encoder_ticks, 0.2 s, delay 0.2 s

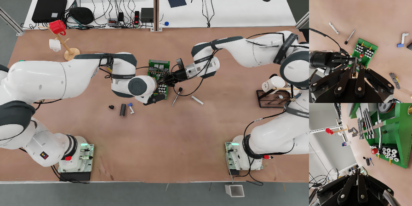R joints -6 31 45 -125 90 136 -38, 376 -7 169, -19 92 -33, -29 -38 -88, 5. L joints -42 6 -18 -132 50 154 62, 346 23 218, 47 -18 -86, -22 92 -32, 20. Camera -88 20 1054, 35 1 -94, 0 -100 -1
1985,2404,2556,624,3072,3594,1614,5,1574,2112,1846,550,2619,3804,2752,20

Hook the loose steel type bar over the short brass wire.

1987,2401,2563,624,3071,3590,1613,0,1575,2119,1846,555,2613,3806,2757,0
